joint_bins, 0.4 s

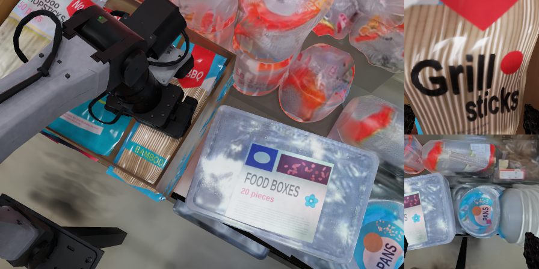R joints -14 77 99 -84 -7 -11, 273 -278 423, 47 0 -88, -3 -100 -2, 94. L joints -10 94 68 -63 16 -13, 276 134 208, -4 -28 -96, 4 -96 28, 89. Camera 153 -3 899, 19 10 -98, 47 -88 0

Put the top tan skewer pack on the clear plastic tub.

128 128 128 128 128 128 255 122 129 130 125 113 122 238
